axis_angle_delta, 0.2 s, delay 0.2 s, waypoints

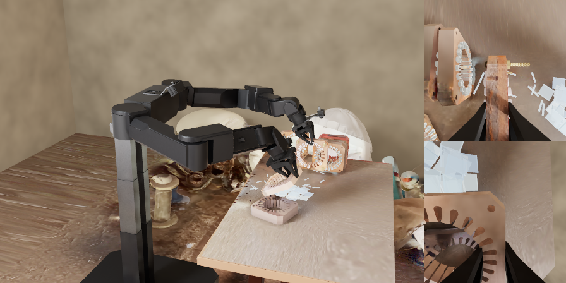R 691 -100 127, 53 16 -84, 85 -20 49, 23. L 708 207 150, 54 -1 -84, -3 -100 0, 22. Base. Camera 936 -1653 818, -31 89 -34, 94 33 0

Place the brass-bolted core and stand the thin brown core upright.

right position: -1.4 3.1 2.1; rotation: 0.00 -0.94 0.34 10.0; gripper: 0.0
left position: 4.2 1.0 -0.9; rotation: 0.40 0.12 0.91 1.5; gripper: 0.0
base: 0.0 0.0 0.0
